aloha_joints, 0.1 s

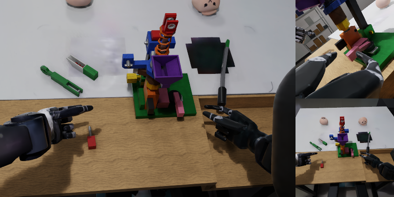R joints -40 -44 68 -22 91 -4 -55, 441 -100 99, 44 89 -6, 75 -41 -52, 35, tips -3 93 169, -5 147 186, -16 93 120, -33 96 122, -55 97 120. L joints -65 74 -81 -31 -129 4 52, 417 216 157, 43 -88 -19, 49 41 -77, 47, tips -1 104 160, -1 174 167, 8 104 106, 27 105 107, 46 109 110. Camera 3 195 849, 53 -16 -83, -9 -99 13
[-1.134, 1.292, -1.406, -0.537, -2.252, 0.062, 0.907, 0.52, -0.001, 0.104, 0.160, -0.001, 0.174, 0.167, 0.008, 0.104, 0.106, 0.027, 0.105, 0.107, 0.046, 0.109, 0.110, -0.690, -0.773, 1.184, -0.383, 1.584, -0.070, -0.952, 0.40, -0.003, 0.093, 0.169, -0.005, 0.147, 0.186, -0.016, 0.093, 0.120, -0.033, 0.096, 0.122, -0.055, 0.097, 0.120]

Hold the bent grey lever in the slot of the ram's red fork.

[-1.134, 1.292, -1.406, -0.537, -2.252, 0.062, 0.907, 0.56, -0.001, 0.104, 0.160, -0.001, 0.173, 0.167, 0.008, 0.104, 0.106, 0.027, 0.105, 0.107, 0.046, 0.109, 0.110, -0.717, -0.804, 1.230, -0.350, 1.449, -0.028, -0.904, 0.47, -0.003, 0.094, 0.169, -0.005, 0.146, 0.186, -0.016, 0.093, 0.120, -0.033, 0.096, 0.122, -0.055, 0.097, 0.120]
